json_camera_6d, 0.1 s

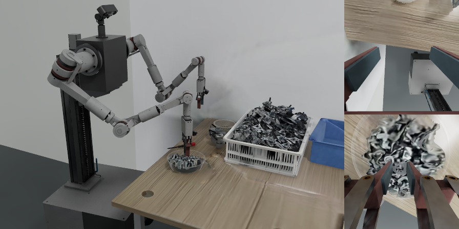R 77 198 1801, 1 94 34, 22 33 -92, 25. L 189 -53 2285, 1 94 33, -29 32 -90, 78. Base. Head 0 54. Camera 892, 0 -94 -34
{"right": {"position": [0.077, 0.198, 1.801], "rotation": [0.975, -0.082, 0.206, 0.221, 0.332, -0.917], "gripper": 0.025}, "left": {"position": [0.189, -0.053, 2.285], "rotation": [0.957, 0.090, -0.277, -0.291, 0.321, -0.901], "gripper": 0.078}, "base": [0.000, 0.000, 0.000], "head": [0.000, 0.950]}

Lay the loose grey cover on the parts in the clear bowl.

{"right": {"position": [0.075, 0.206, 1.804], "rotation": [0.975, -0.079, 0.206, 0.221, 0.333, -0.917], "gripper": 0.000}, "left": {"position": [0.189, -0.053, 2.285], "rotation": [0.957, 0.090, -0.276, -0.291, 0.321, -0.901], "gripper": 0.078}, "base": [0.000, 0.000, 0.000], "head": [0.000, 0.949]}
